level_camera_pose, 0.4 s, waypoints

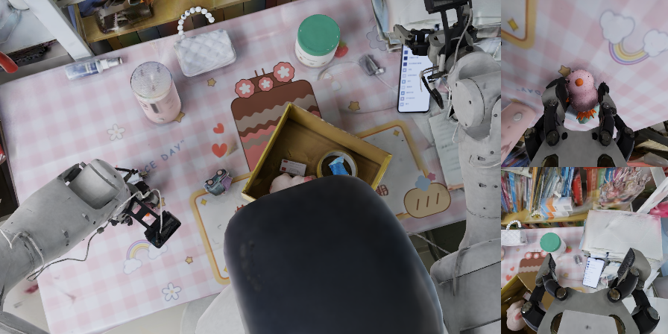R 328 1081 459, -22 57 79, 97 1 26, 120. L -239 1311 129, 16 99 -3, -65 9 -75, 54. Camera 1337, 0 99 16, 100 0 0
R582770365478557579597501526120 L440828282516599497435509425054

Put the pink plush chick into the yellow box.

R582770365478556580597501526120 L441826281516599497435509425013
